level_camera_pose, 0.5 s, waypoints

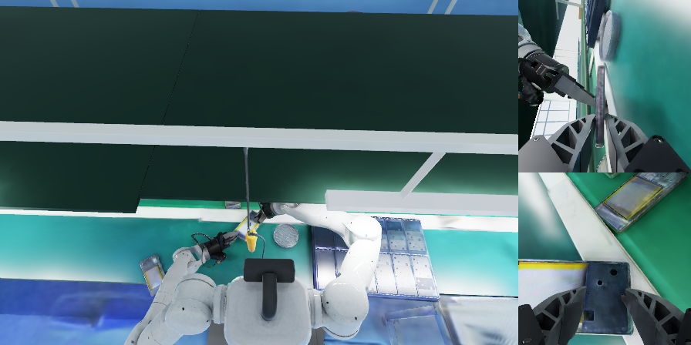R -6 1199 568, -57 81 12, 53 25 81, 44. L -98 1184 475, 79 24 56, -14 97 -22, 8. Camera 1244, 0 82 57, 100 0 0
R499800392443581512553525581044 L475796369579524556486597478008

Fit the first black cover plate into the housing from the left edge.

R498801392443581513553525581000 L475796369579524556486597478000
